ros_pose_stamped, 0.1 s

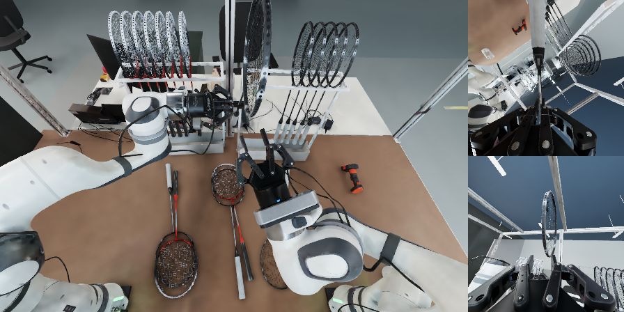R 309 -43 765, 77 34 54, 31 -94 15, 47. L 520 -24 677, 7 -100 0, 84 6 55, 8. Camera 6 8 1116, 58 -2 -81, 1 -100 3
right_pose: {position: {x: 0.3094, y: -0.0435, z: 0.7654}, orientation: {x: -0.459, y: -0.141, z: -0.871, w: 0.101}}
right_gripper: {position: 0.0466}
left_pose: {position: {x: 0.5202, y: -0.0236, z: 0.6770}, orientation: {x: 0.611, y: 0.359, z: -0.314, w: 0.632}}
left_gripper: {position: 0.0083}

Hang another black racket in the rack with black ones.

right_pose: {position: {x: 0.3104, y: -0.0422, z: 0.7654}, orientation: {x: -0.459, y: -0.145, z: -0.871, w: 0.096}}
right_gripper: {position: 0.0459}
left_pose: {position: {x: 0.5143, y: -0.0225, z: 0.6805}, orientation: {x: 0.612, y: 0.353, z: -0.313, w: 0.634}}
left_gripper: {position: 0.0000}
